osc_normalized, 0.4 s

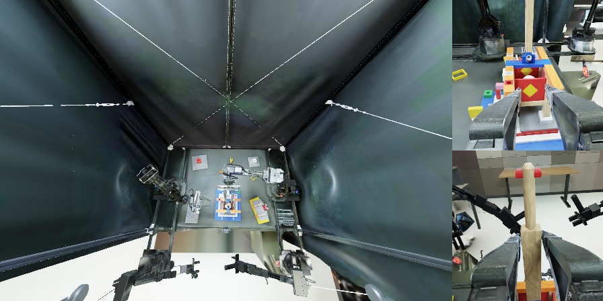R -130 -14 331, -100 0 2, 0 100 -1, 21. L -127 127 216, -10 -99 -5, -99 9 6, 26. Camera -180 15 1234, 43 -1 -90, 1 -100 1

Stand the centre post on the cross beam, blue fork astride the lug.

[0.000, -0.002, -0.030, 0.000, 0.000, 0.000, 0.78, 0.000, 0.000, 0.000, 0.000, 0.000, 0.000, 0.16]
